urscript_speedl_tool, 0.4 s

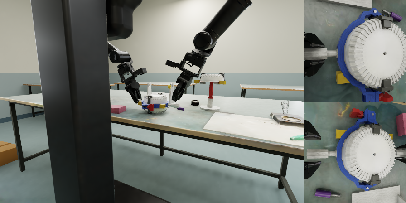R 128 125 793, -36 91 21, 49 -1 87, 39. L -87 162 925, 38 90 -21, -50 0 -87, 21. Camera 212, 0 18 98, 100 0 0

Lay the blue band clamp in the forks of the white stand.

speedl(in_tool([-0.013, 0.016, 0.004, 0.01, 0.03, 0.01]), a=5) # right
rq_move(159) # right
speedl(in_tool([0.000, 0.000, 0.000, 0.00, 0.00, 0.00]), a=5) # left
rq_move(255) # left
